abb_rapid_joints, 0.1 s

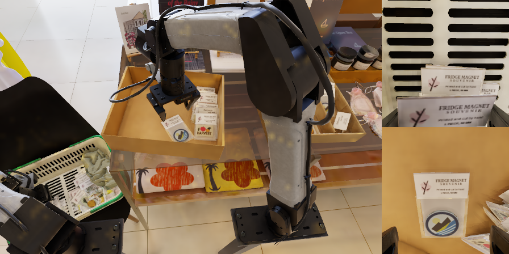R joints 36 117 91 -67 -1 11, 300 -8 72, -5 -2 -100, 43 -90 0, 76. L joints 56 175 82 7 6 30, 209 507 -333, 13 -1 -99, 43 -90 6, 65. Camera -94 8 572, 56 -9 -82, -10 -99 4
T_ROB_R: MoveAbsJ [36.3,116.7,90.7,-66.8,-0.6,11.0], vmax, fine, tool0;
T_ROB_R: g_MoveTo 76.1;
T_ROB_L: MoveAbsJ [55.5,174.7,81.5,6.9,6.1,29.9], vmax, fine, tool0;
T_ROB_L: g_MoveTo 65.2;

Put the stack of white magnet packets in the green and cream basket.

T_ROB_R: g_MoveTo 77.2;
T_ROB_L: MoveAbsJ [55.4,177.6,82.4,8.0,6.8,31.3], vmax, fine, tool0;
T_ROB_L: g_MoveTo 61.1;
